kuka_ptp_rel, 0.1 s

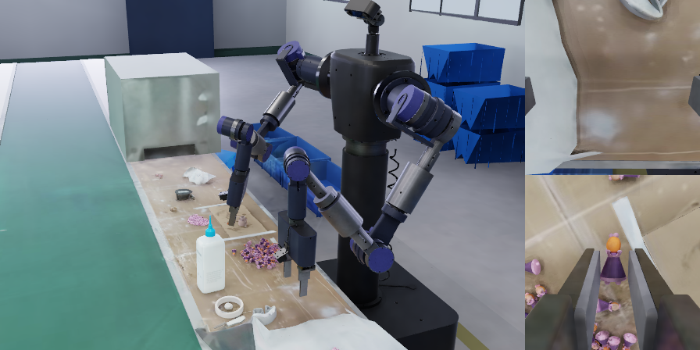R joints 146 -104 -118 -66 9 117 74, 434 2 79, 15 -7 -99, -45 -89 0, 15. L joints 59 82 -93 -109 -12 140 -20, 412 475 105, 0 -1 -100, 2 -100 1, 90. Camera 944 1675 877, -32 -88 -34, -94 35 0

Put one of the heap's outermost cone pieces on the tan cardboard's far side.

R: PTP_REL {A1 -1.17, A2 2.58, A3 -0.90, A4 -4.01, A5 2.62, A6 0.66, A7 -5.64}
R: GRIP(0.0)
